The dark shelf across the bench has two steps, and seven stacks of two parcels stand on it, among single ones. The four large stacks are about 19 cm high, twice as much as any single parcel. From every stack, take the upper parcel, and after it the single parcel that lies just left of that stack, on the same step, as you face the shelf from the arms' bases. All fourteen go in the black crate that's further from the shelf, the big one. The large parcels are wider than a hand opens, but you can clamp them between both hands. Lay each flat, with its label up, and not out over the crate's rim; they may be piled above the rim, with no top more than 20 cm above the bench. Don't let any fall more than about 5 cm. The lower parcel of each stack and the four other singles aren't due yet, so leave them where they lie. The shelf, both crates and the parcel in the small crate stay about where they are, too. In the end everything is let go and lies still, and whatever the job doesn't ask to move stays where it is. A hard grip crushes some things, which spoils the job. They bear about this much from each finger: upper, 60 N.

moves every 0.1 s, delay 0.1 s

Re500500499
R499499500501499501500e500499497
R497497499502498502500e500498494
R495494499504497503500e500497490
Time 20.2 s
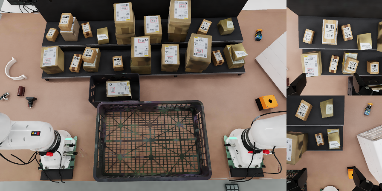C570 R647633405498600493600503502089e641591296 L384647418504600507600495505089e377591294

R492491498505496505500e500496485
R488489496507494506500e498494479
R484487494509493507500e496493473
R482487492510493506500e492492469
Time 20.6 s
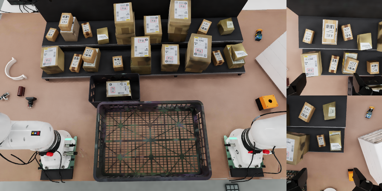C570 R645631406495600497600505506089e640590294 L384647418504600507600495505089e377591294

R480488490510492505500e487493466
R478491490510492504500e481493466
R476496492510492502500e475495467
R475503494509492500500e469497470
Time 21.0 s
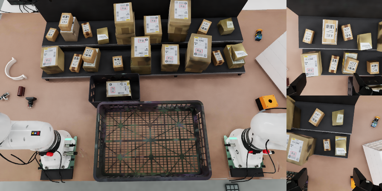C570 R639627405490599506599509514089e638589288 L384647418504600507600495505089e377591294

R475512496508492498500e463499474
R476522498506493496500e457502479
R480533501504494495500e452505485
R485545504502495493500e448508492
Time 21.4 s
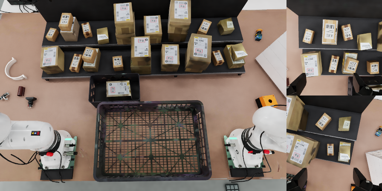C570 R630631406491599511597506523089e629589283 L384647418504600507600495505089e377591294

R492557507500496492500e446512500
R500568509498498491500e445515508
R508578509496499491500e445519515
R517586508494500491500e447522523
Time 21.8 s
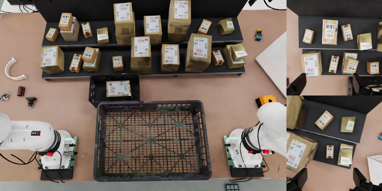C570 R626648409496600509596502527089e619592285 L384647418504600507600495505089e377591294

R524593506492501492500e450525529
R531596503491502492500e454527535
R536597500491503493500e459529538
R538594496490503494500e465530540
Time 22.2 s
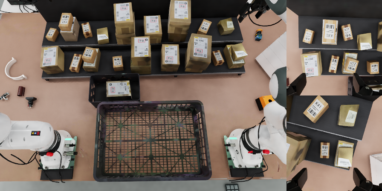C570 R631676410500600499597500526089e610597293 L384647418504600507600495505089e377591294

R538589493490503495500e470530540
R536581491491503496500e476529539
R533572491492503497500e481527535
R528560491494502498500e485524530
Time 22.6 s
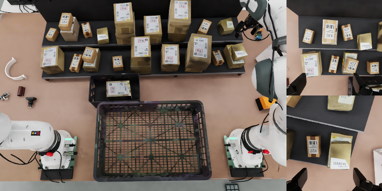C570 R641701406503599487597500523089e605602303 L384647418504600507600495505089e377591294

R522546493495502498500e489520524
R516531497497501499500e491515517
R509517501e493511511
R505509504
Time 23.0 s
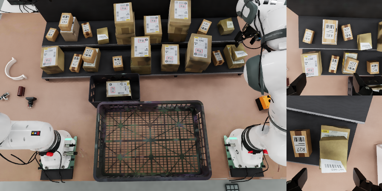C570 R646712402504598482598500520089e603606309 L384647418504600507600495505089e377591294

R503505505
R502504505
R503504505
R503504505
R504504504
